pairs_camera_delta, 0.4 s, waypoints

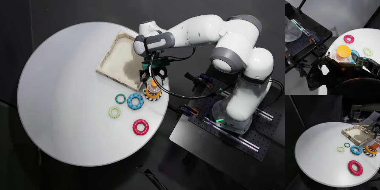R 65 -47 1345, 13 87 47, -98 17 -5, 85. Camera 1419, 0 -29 -96

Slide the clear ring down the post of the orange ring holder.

position x=-1 y=+16 z=+45 rotation rx=+0.2 ry=-0.6 rz=+0.0 grip=-16
